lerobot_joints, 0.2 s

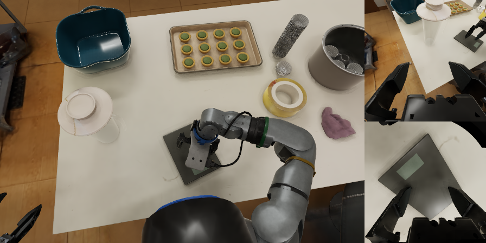R joints -70 -52 65 -10 -1 -6 74, 232 -54 29, -11 25 -96, 45 88 17, 80. L joints 50 69 90 -5 -40 48 -85, 163 341 193, 71 -40 -58, -48 -88 2, 82. Camera 82 13 652, 37 -8 -92, -22 -98 0
{"right_j1.pos": -70.4, "right_j2.pos": -51.6, "right_j3.pos": 64.6, "right_j4.pos": -10.5, "right_j5.pos": -0.7, "right_j6.pos": -6.1, "right_j7.pos": 74.4, "right_grip.pos": 97, "left_j1.pos": 49.8, "left_j2.pos": 69.3, "left_j3.pos": 90.0, "left_j4.pos": -5.5, "left_j5.pos": -39.6, "left_j6.pos": 47.7, "left_j7.pos": -84.9, "left_grip.pos": 100}

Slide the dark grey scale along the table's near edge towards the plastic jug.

{"right_j1.pos": -71.4, "right_j2.pos": -54.3, "right_j3.pos": 63.4, "right_j4.pos": -11.5, "right_j5.pos": 1.2, "right_j6.pos": -8.6, "right_j7.pos": 76.4, "right_grip.pos": 97, "left_j1.pos": 49.8, "left_j2.pos": 69.3, "left_j3.pos": 90.0, "left_j4.pos": -5.5, "left_j5.pos": -39.6, "left_j6.pos": 47.7, "left_j7.pos": -84.9, "left_grip.pos": 100}
